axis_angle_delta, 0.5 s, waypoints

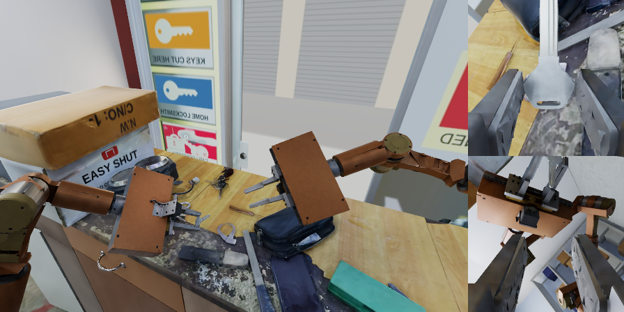R 743 -38 187, -10 93 -35, -67 -32 -67, 21. L 762 87 106, 28 -81 -52, -89 -1 -46, 24. Base. Camera 397 1 460, 88 0 -47, 0 -100 0

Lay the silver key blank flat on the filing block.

right position: 0.0 0.0 0.0; gripper: 2.1
left position: -0.6 -4.6 2.4; rotation: -0.85 -0.45 -0.26 31.2; gripper: 1.8
base: 0.0 0.0 0.0
